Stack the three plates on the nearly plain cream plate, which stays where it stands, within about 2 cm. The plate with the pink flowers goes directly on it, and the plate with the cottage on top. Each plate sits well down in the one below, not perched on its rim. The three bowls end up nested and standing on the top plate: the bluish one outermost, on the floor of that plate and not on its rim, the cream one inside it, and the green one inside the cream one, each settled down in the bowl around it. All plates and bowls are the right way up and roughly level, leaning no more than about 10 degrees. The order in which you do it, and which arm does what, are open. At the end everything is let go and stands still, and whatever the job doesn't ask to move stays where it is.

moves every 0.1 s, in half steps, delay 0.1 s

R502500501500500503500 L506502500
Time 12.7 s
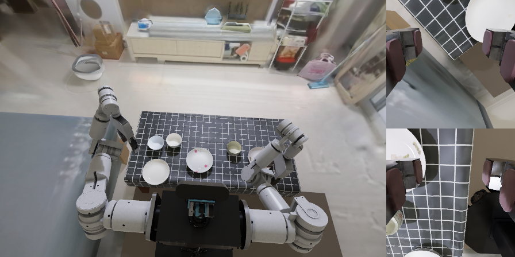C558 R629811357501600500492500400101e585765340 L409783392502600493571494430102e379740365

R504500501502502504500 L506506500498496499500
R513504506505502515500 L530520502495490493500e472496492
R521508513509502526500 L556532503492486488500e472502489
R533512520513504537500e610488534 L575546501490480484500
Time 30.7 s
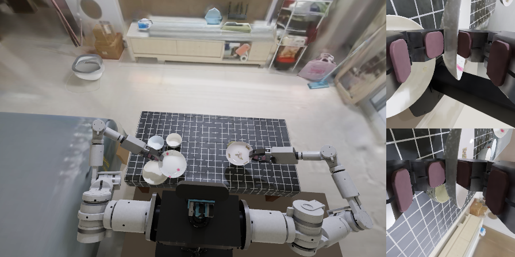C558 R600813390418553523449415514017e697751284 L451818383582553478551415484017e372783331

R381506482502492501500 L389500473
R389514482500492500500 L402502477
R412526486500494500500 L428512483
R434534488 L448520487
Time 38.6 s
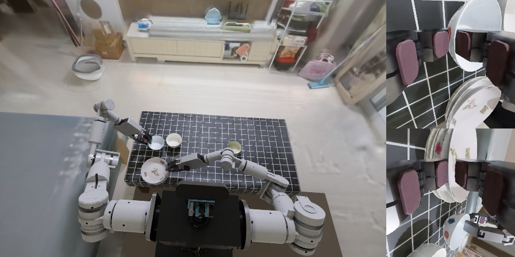C558 R464828371415552497448415498024e628779333 L426833424556583492582444487017e372758354

R526486504 L506408437501516498500
R533468504503500500487 L507428411500520497500
R543454505503500500490 L510446393500524497500
R557464517510494498505 L511474383498526496500
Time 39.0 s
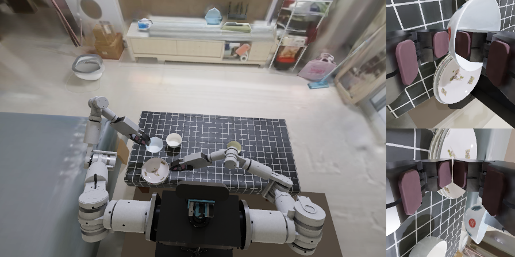C558 R470824371415552496448415498016e634778333 L428815409556582484578442476017e369758352

R566480527518490497500 L512494381498528496500
R591492541527484496500 L511514394498524496500
R610500549535476496500 L511526410500520497500
R622500560539476494500 L506534434498514499500
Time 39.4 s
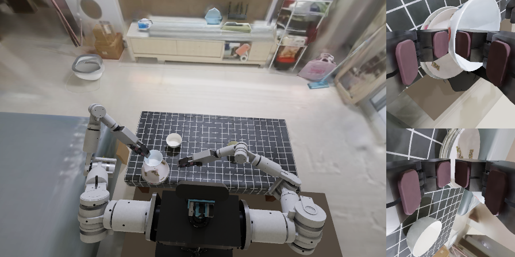C558 R486820376416555495448418477016e644773333 L431815386554580474571440463017e367766345

R627500561539476494500e553482487 L504536456498510499500
R630500561541474493500e546486486 L501522477
R627498561539474494500 L501510490
R627498561541476495500
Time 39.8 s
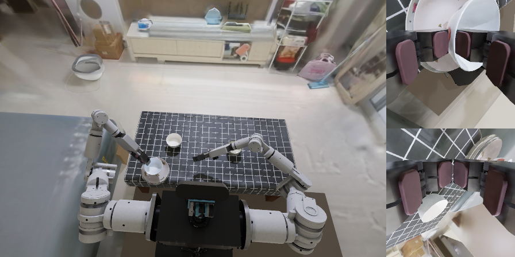C558 R513821388420560496453433443015e655768331 L431820377553579469568439459017e367772341

R628500559539476494500
R629502558541474493500
R627498561541474495500
R628500559539476494500e522492490
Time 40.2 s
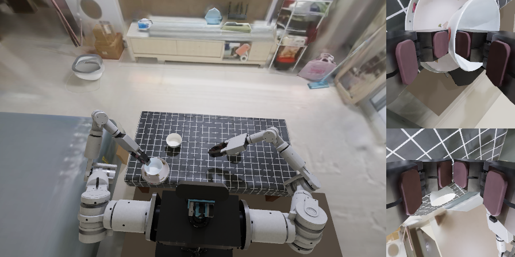C558 R539821400423563500466457416015e663764329 L431820377553579469568439459017e367772340

R627500558539476494500e516494493
R619498554538476496500
R618500553536478494500
R593498542529482496500
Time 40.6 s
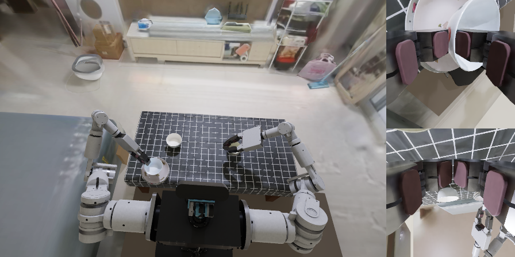C558 R565822412425566504482487402015e667761328 L431820377553579469568439459017e367772340

R568498532521488497500
R537498518510494498500
R516498509504498498500e489510504
R505500504e489512501
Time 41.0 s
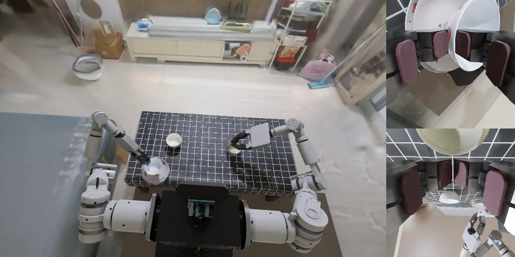C558 R578821417426567507490500401015e668759329 L431820377553579469568439459017e367772340

hold
hold
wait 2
L502506501
L503512500
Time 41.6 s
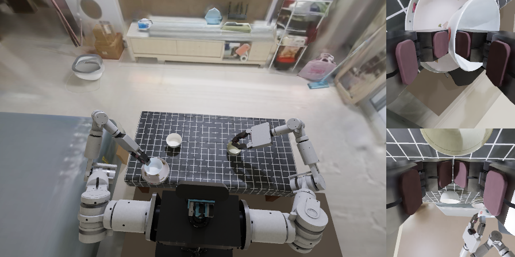C558 R578821418426567508490501401015e667760329 L431821377553579470568439459017e367772340

L501526498
L501538498
L501536498
L501530498
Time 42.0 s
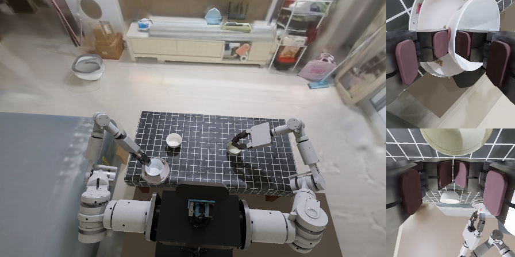C558 R578821418426567508490501401015e667760329 L431826377553579470568439459017e367774338

L498518499
L498506499
hold
hold
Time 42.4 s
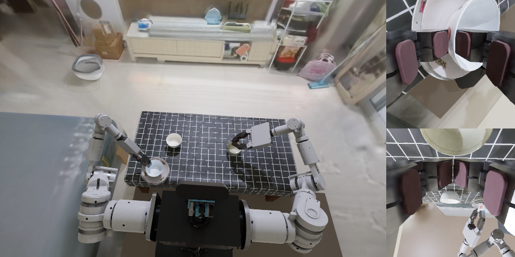C558 R578821418426567508490501401015e667760329 L431829377553579470568439459017e367775337

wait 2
L500498500500500500511
L500496500500500500511
L500494500
L499494502500500500506
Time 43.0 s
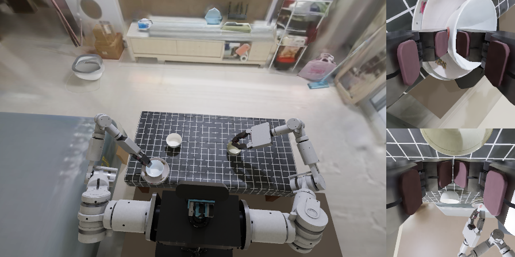C558 R578821418426567508490501401015e667760329 L431829377553579470568439459025e367775338

L495482503
L490470505
L491458513
L492450522502498501505
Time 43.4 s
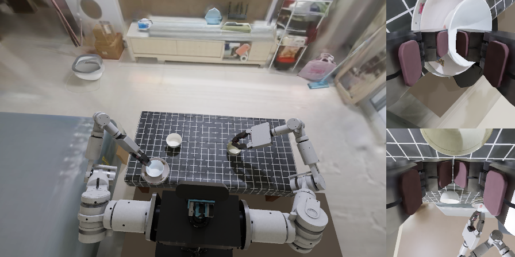C558 R578821418426567508490501401015e667760329 L430824378553579470568439459026e367773340

L509468547502492504540
L527490567502486507540
L546502591503482508540
L554506612505478510535
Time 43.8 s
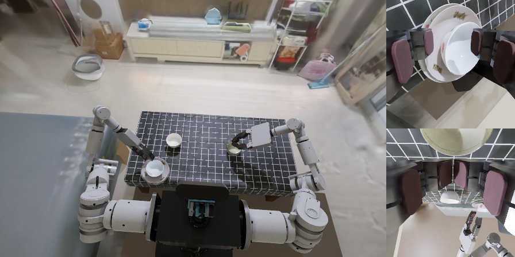C558 R578821418426567508490501401015e667760329 L433819389552582475573442464076e370767347

L559506619505476512517
L562508619505476512500
L562506616504478511500
L559506613504478511500
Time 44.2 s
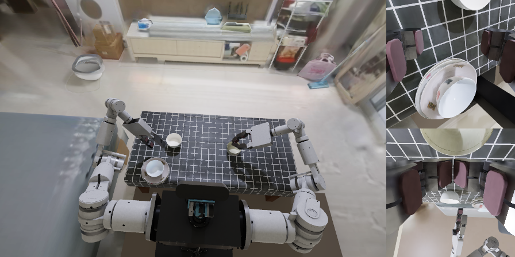C558 R578821418426567508490501401015e667760329 L445822415548587487583450476100e380761356

L546504591503482508500
L535502567502488507500
L521502537502494504500
L513498516
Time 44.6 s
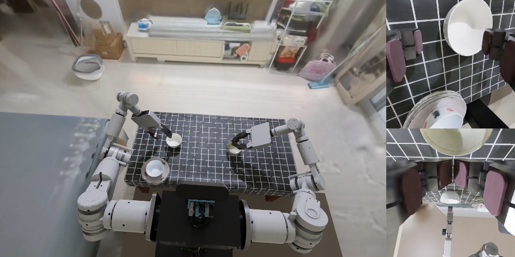C558 R578821418426567508490501401015e667760329 L454823432544589494588455486101e390753364

L503500505
hold
hold
hold
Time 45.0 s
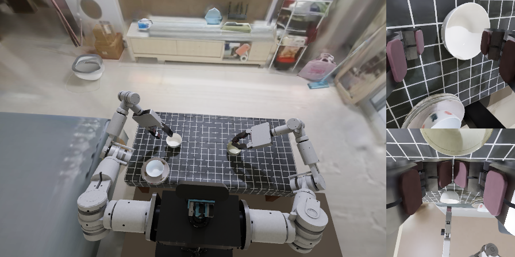C558 R578821418426567508490501401015e667760329 L455823433544590494588455486100e391752365

hold
hold
hold
hold
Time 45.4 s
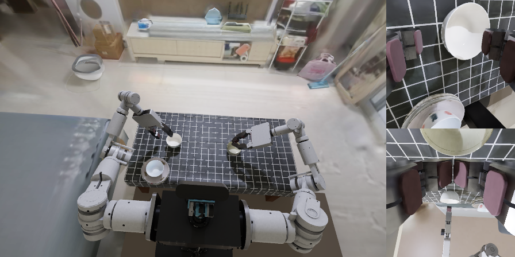C558 R578821418426567508490501401015e667760329 L455823433544590494588455486101e391752365

hold
hold
hold
hold
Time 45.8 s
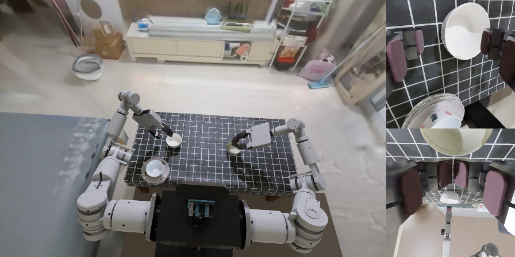C558 R578821418426567508490501401015e667760329 L455823433544590494588455486100e391752365

hold
hold
hold
hold
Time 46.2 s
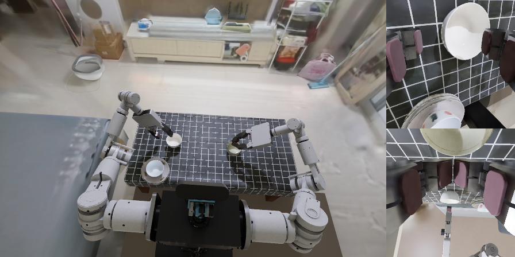C558 R578821418426567508490501401015e667760329 L455823433544590494588455486101e391752365

hold
hold
hold
hold
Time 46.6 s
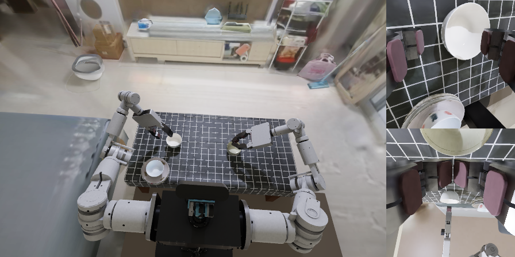C558 R578821418426567508490501401015e667760329 L455823433544590494588455486100e391752365

hold
hold
hold
hold
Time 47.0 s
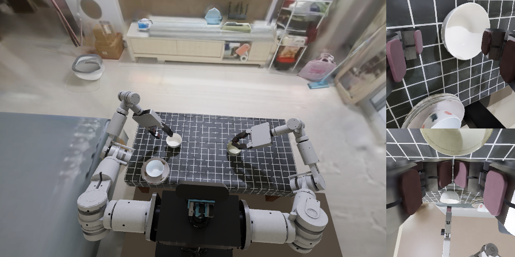C558 R578821418426567508490501401015e667760329 L455823433544590494588455486101e391752365

hold
hold
hold
hold
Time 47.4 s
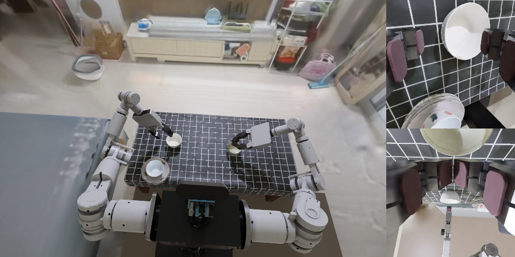C558 R578821418426567508490501401015e667760329 L455823433544590494588455486100e391752365

hold
hold
hold
hold
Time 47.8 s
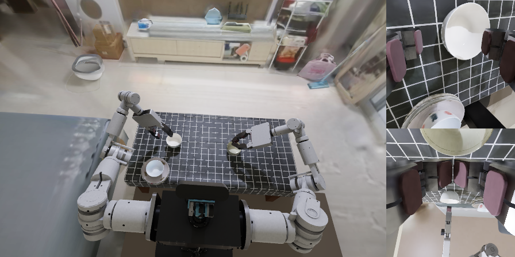C558 R578821418426567508490501401015e667760329 L455823433544590494588455486101e391752365

hold
hold
hold
hold
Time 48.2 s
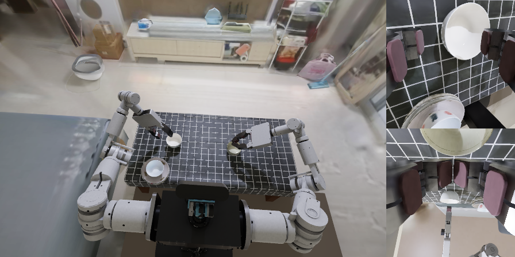C558 R578821418426567508490501401015e667760329 L455823433544590494588455486100e391752364

R500506500500500500520 L500506500500498500460
R501512498499500502520 L500512500500498500460
R500528497499500502506 L504524498499498502481
R500540497 L504532498499498502471
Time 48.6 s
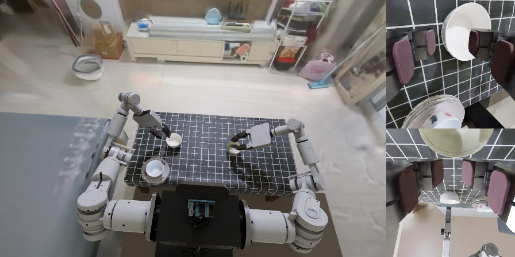C558 R578823418426567508490500400036e667761329 L455824434544590495589456487046e391753364

R500546497 L507538498
R500548497500498500507 L510540498
R500538497e482522500 L511538496
R500528497e483520499 L511536496
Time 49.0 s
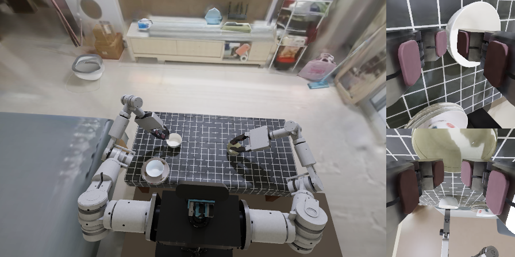C558 R578832417426567507491501400032e665763328 L457832434544590495589456488028e392756363

R496514499499500502528 L508530497498500499496
R498504499499500502526 L508524497498500499493
R500500500500500500540 L507514498500500500494
R500500500500500500540 L504508498500500500493
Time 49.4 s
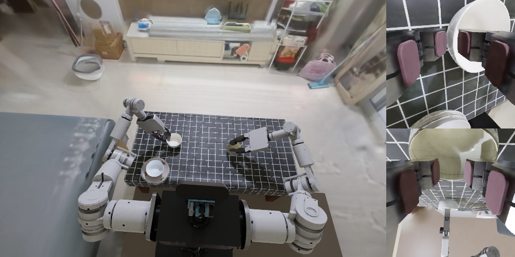C558 R578835417425566507491500400057e663766328 L458838433544590494589456488020e393758362

R500500500500500500535 L501504498500500500505
R500500500500500500533 L500502500
R500500500500500500531
R500502500500500500531 L500502500500500500505
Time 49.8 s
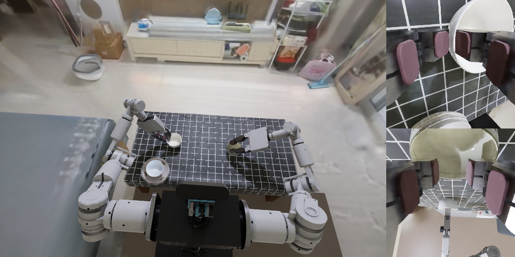C558 R578834417425566507491500400061e663766328 L458838433544590494589456488017e393759362

R500502500500500500531
R500500500500500500531
R500500500501500498531
R500500500500500500531
R501502498500500500531
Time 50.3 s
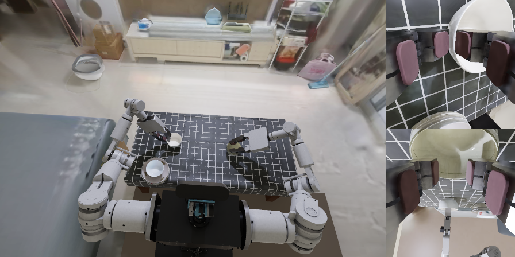C558 R577834418425566507491500400062e663766328 L459838433544590495589456488017e393759362

R500502500500500500530
R501502498500500500530
R501500498500500500530
R500502500500500500530
R500494500500500500530 L500492500
R500486500500500500530 L500484500
R490470497500500500529 L495452490500504500500
R481454494500500500527 L490422481500508500500
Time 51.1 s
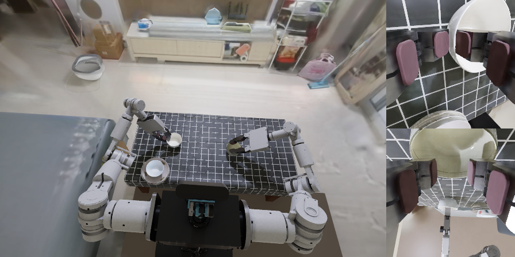C558 R577833417425566507490500400066e664766328 L458836432544590494589456487017e393758362

R458458488501500498526 L481408463501514498500
R439470479501500498525 L471404444500520497500
R414476471500498500524 L458416422500530497500
R397476467500498500524e476526498 L450426407500536497500
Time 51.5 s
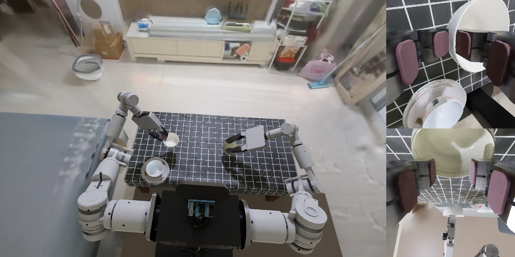C558 R567825414426567508490500401070e664766327 L454818421544589488586455475017e389754363

R383472461502498501524e470528501 L446454396500538497500
R379470460502498501524 L445476392500538497500
R380470458500498500524 L446494394500538497500
R379470460501498498524 L449500399500536497500
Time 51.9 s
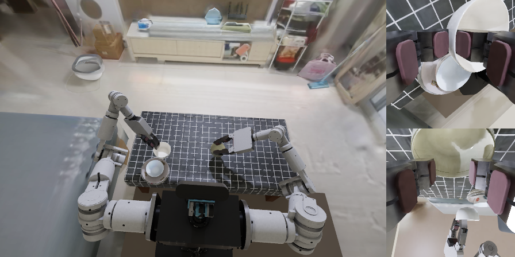C558 R544819406425566507490499401070e658771327 L443809399540588475574453452017e382755360

R379472460503498500524 L459508415498528499500
R378470459502498501524 L468512433498524499500
R380470458500498500524 L478516458498516499500
R382470460500498500524 L487522476500508500500
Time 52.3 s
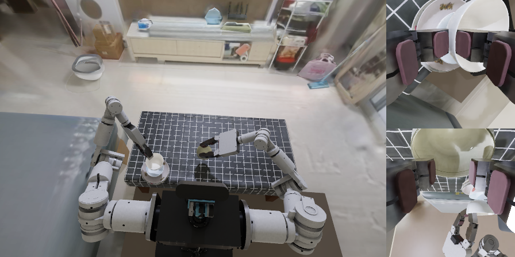C558 R519813398426567507490499401070e648772332 L435811383535588467562452438017e377760356

R394472464502498501524 L493514489
R405476469502498501524 L498504496
R430482477500498500524
R452488483501500498524e454508508
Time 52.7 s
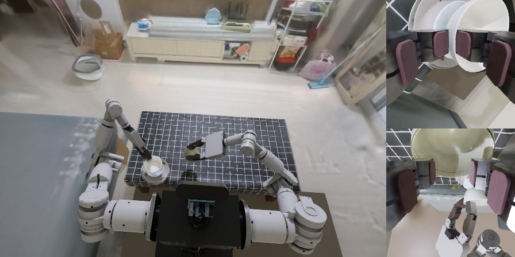C558 R498808391425566506491499400070e637773337 L434813380534588466560452437017e376762354

R475494492501500498524e469512500
R485494493499498502524
R496498499499500502524
R500500500500500500524
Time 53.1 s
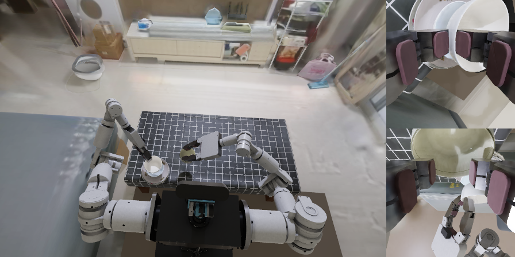C558 R493807390426567507491500400070e632773338 L434813380534588466560452437017e376762354

R500498500500500500524
R500500500500500500524
R500500500500500500524
R500500500500500500524 L500506500498500499500
R500500500500500500524 L500512500
R500500500500500500524 L500528500
R500500500500500500524 L500540500
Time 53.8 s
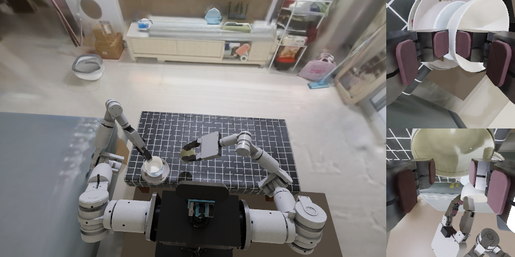C558 R493807390426567507491500400070e632773338 L434815380535587466560451437017e376762354

R500500500500500500524 L500540497
R500500500500500500524 L500536497
R500500500500500500524 L498524499
R500500500500500500524 L498512499
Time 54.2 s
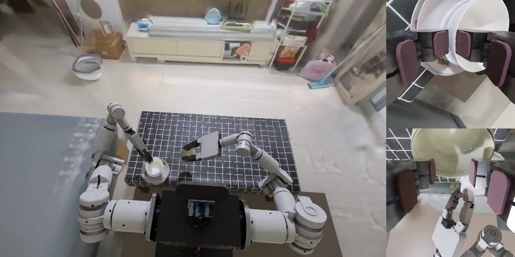C558 R493807390426567507491500400070e632773338 L434822380535587465560451437017e375766351

R500500500500500500524 L500504500
R500500500500500500524
R500500500500500500524
R500500500500500500524
R500500500500500500524 L500500500498500499511
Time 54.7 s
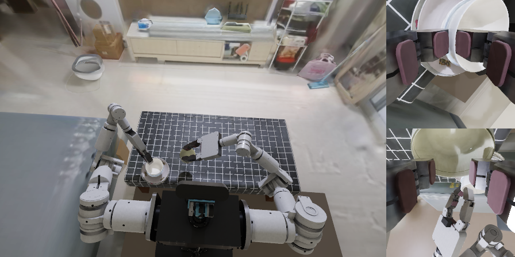C558 R493807390426567507491500400070e632773338 L434823380535587465560451437017e375766351

R500500500500500500524 L500496500498500499511
R500500500500500500524 L499494502
R500498500500500500524 L499494502500500500506
R497492500500500500524e487506497 L496480505
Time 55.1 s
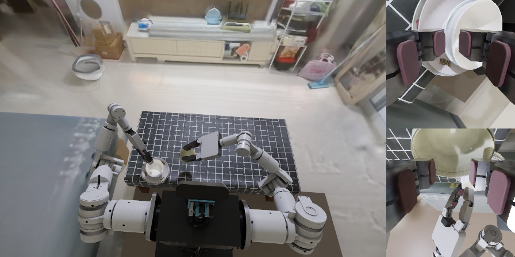C558 R493807390426567506491500400070e631773338 L434823381535587465560451437028e375765351

R494484498500500500524e482506500 L494468508
R474466491502500501524 L485456514501498498505
R458456488502500501524 L480448517
R432468478500500500524 L465462528500492500540
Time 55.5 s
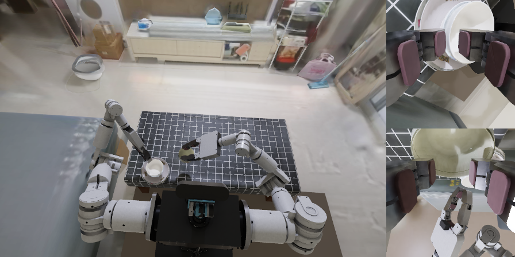C558 R490802389426567507490500400070e627773339 L431815382536587465560450437027e374762353

R411486472500500500524 L452478535500486500540
R392494463503498500524e414498505 L434486544500480500540
R382498460500498500524e407494505 L421486553500476500535
R375498456500498500524 L415486556500474500517
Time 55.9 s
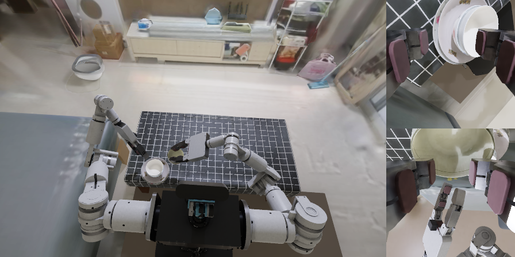C558 R471799383426566507490500400070e613771341 L420811390539587469566450444092e369755354

R376500457500498500524 L414486555500474500500
R389498461500498500524 L422486549500476500500
R401498465500500500524 L431486544500478500500
R424508475502500501524e458474506 L453490531500486500500
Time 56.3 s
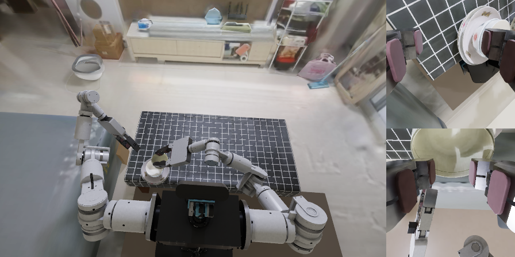C558 R447799375426566507491500400070e596768341 L403808401544587477575450457101e362747354

R444518479500498500524e478478507 L472494518500492500500
R474520494501500498524 L488498508
R488514495501500498524 L496500502
R495508496500500500524
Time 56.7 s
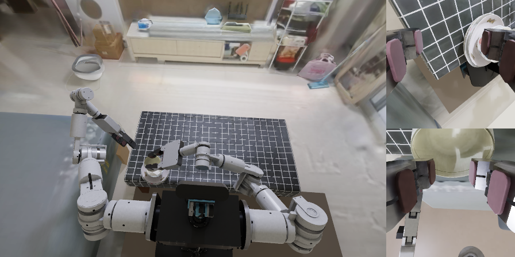C558 R437802372426567507491500400070e590765342 L398807405545587479578450461100e360743354

R498502499500500500524
R500500500500500500524e505492507
R500500500500500500524e505492507
R503502503500500500524
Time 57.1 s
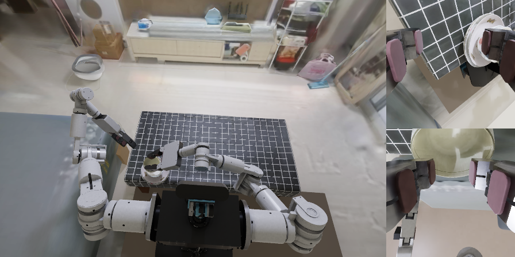C558 R436803372426566507491500400070e589765341 L398807405545587479578450461101e360743354

R500500500500500500524
R500500500500500500524
R500500500500500500524
R500500500500500500524
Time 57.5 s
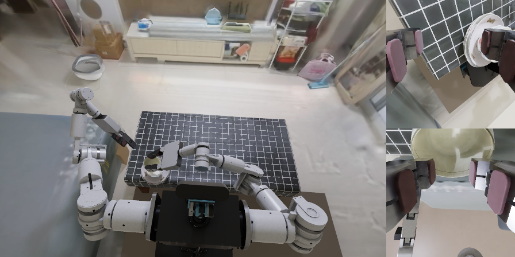C558 R437803372426567507491500400070e590765342 L398807405545587479578450461100e360743354

R500500500500500500524
R500500500500500500524
R500500500500500500524
R500500500500500500524
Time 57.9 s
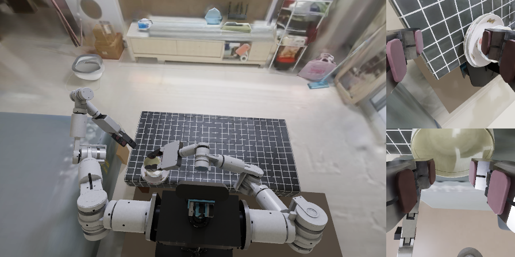C558 R437803372426566507491500400070e590765342 L398807405545587479578450461101e360743354

R500500500500500500524
R500500500500500500524 L500500500500500500505
R500500500500500500524
R500500500500500500524
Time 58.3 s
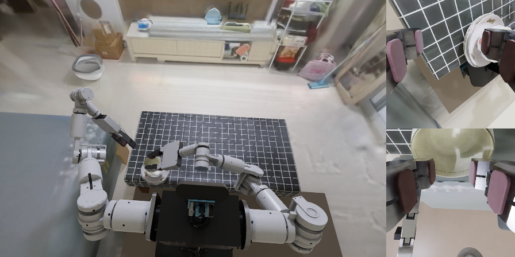C558 R437803372426566507491500400070e590765342 L398807405545587479578450461101e360743354

R500500500500500500524
R500500500500500500524
R500500500500500500524
R503506500500500497524
R505512497497500495524
R505526497497500495524
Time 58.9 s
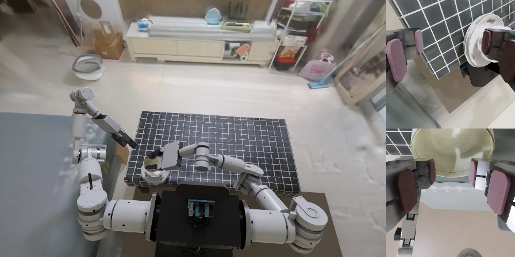C558 R437803372427567507491500400070e590764342 L398807405545587479578450461102e360743354

R504538498497500495524
R503544500498500496524e507502501
R501544498500500500524e511506499
R503538500500500500524
